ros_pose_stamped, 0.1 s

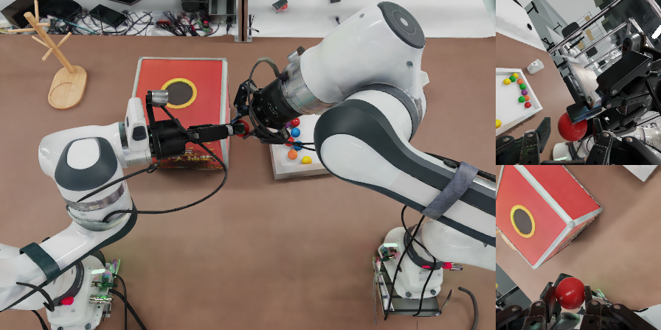R 236 -3 488, 14 52 -84, -70 -55 -45, 35. L 238 11 479, 21 -96 -19, -49 -27 83, 52. Camera -73 23 1027, 38 -5 -92, -9 -100 2
right_pose: {position: {x: 0.2364, y: -0.0032, z: 0.4875}, orientation: {x: -0.878, y: 0.388, z: 0.044, w: 0.278}}
right_gripper: {position: 0.0347}
left_pose: {position: {x: 0.2377, y: 0.0112, z: 0.4795}, orientation: {x: 0.759, y: -0.136, z: 0.244, w: 0.587}}
left_gripper: {position: 0.0517}

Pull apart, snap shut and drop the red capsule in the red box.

right_pose: {position: {x: 0.2366, y: -0.0051, z: 0.4864}, orientation: {x: -0.877, y: 0.389, z: 0.041, w: 0.278}}
right_gripper: {position: 0.0003}
left_pose: {position: {x: 0.2363, y: 0.0125, z: 0.4775}, orientation: {x: 0.761, y: -0.134, z: 0.241, w: 0.588}}
left_gripper: {position: 0.0524}
